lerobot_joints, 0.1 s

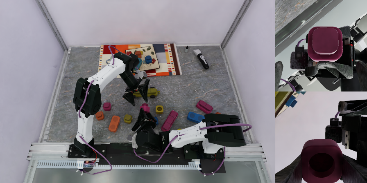R joints 88 90 34 18 58 -94, 172 3 133, 86 40 -32, -2 65 76, 41. L joints -32 118 105 -85 44 -12, 220 24 159, -46 -53 -71, -10 -77 64, 83. Camera -167 8 951, 49 3 -87, 1 -100 -3
{"right_j1.pos": 87.6, "right_j2.pos": 90.0, "right_j3.pos": 34.0, "right_j4.pos": 18.5, "right_j5.pos": 58.2, "right_j6.pos": -94.0, "right_grip.pos": 48, "left_j1.pos": -31.8, "left_j2.pos": 118.2, "left_j3.pos": 104.9, "left_j4.pos": -84.9, "left_j5.pos": 43.8, "left_j6.pos": -12.4, "left_grip.pos": 97}

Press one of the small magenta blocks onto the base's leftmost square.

{"right_j1.pos": 87.6, "right_j2.pos": 89.7, "right_j3.pos": 33.8, "right_j4.pos": 18.7, "right_j5.pos": 58.3, "right_j6.pos": -94.2, "right_grip.pos": 28, "left_j1.pos": -34.2, "left_j2.pos": 116.0, "left_j3.pos": 99.3, "left_j4.pos": -78.8, "left_j5.pos": 45.4, "left_j6.pos": -16.1, "left_grip.pos": 97}
